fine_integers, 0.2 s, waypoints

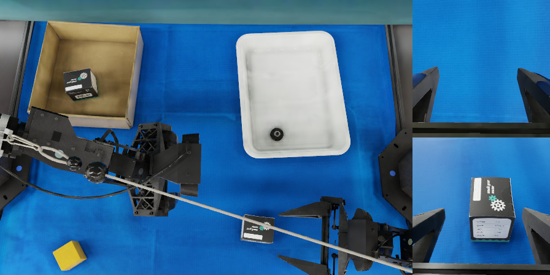R -126 -157 77, 9 93 -35, 100 -10 0, 70. L -22 48 121, 11 -44 -89, -99 0 -12, 69. Camera -164 -16 801, 30 2 -95, 3 -100 -1
-12647,-15664,7705,-15516,-14044,-10807,6966,-2187,4783,12139,19834,-20339,5891,6895

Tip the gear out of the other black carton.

-12619,-15691,7685,-15519,-14080,-10808,6952,-4356,1564,12881,19128,-20430,6510,6970
